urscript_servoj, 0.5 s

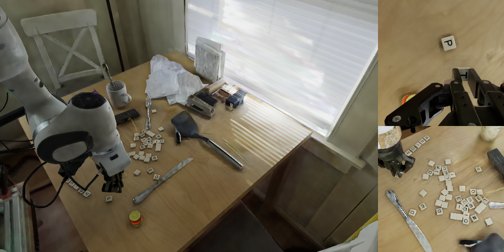R joints 34 15 -12 -158 18 171 39, 353 108 50, -3 -1 -100, 55 83 -2, 17. Camera 352 -373 732, 33 63 -70, 88 -48 -1
servoj([0.5882, 0.2614, -0.2165, -2.7565, 0.3062, 2.9881, 0.6771])
rq_move(206)

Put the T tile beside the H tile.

servoj([0.7016, 0.1970, -0.1561, -2.9078, 0.4875, 3.1096, 0.9634])
rq_move(254)
